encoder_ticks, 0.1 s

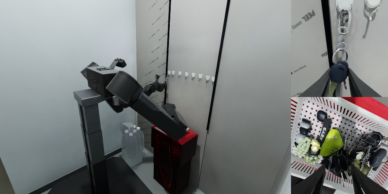R joints -44 20 65 -82 -48 -26 78, 583 -78 258, 15 8 -98, 45 -89 0, 45. L joints 33 -12 -37 96 8 39 -35, 702 129 520, 100 5 -2, 5 -100 -1, 31. Torso joints 140. Base. Camera -205 -789 878, 57 75 -34, 79 -61 0
1546,2277,2791,1113,1499,1752,2938,45,2428,1913,1631,3138,2139,2496,1653,31,140,0,0,2048

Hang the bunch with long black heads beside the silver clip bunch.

1546,2277,2796,1126,1499,1754,2921,47,2435,1915,1634,3124,2147,2490,1662,0,140,0,0,2048
